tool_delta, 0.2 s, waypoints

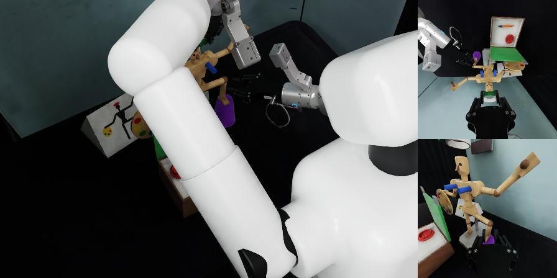R 73 975 946, -89 25 39, 38 -7 92, 26. L -10 761 874, -17 94 30, -84 3 -55, 35. Camera 1118, 1 79 62, 100 -1 0

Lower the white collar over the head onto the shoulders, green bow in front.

R500500500500500500501 L499500507500500500489
